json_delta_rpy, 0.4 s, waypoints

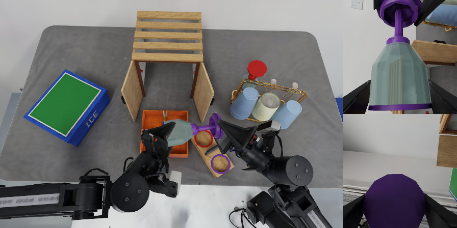R 188 -110 355, 57 80 18, 15 11 -98, 66. L 166 2 359, 82 -53 -22, -28 -3 -96, 63. Camera 1 1 855, 40 0 -92, 2 -100 1

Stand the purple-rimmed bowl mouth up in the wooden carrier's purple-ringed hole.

{"right": {"position": {"x": -0.1, "y": -1.3, "z": 3.6}, "rotation": {"roll": 1.0, "pitch": -7.2, "yaw": -0.7}, "grip": 0.45}, "left": {"position": {"x": 0.0, "y": -0.9, "z": 1.2}, "rotation": {"roll": -1.0, "pitch": 1.5, "yaw": 0.0}, "grip": 0.44}}
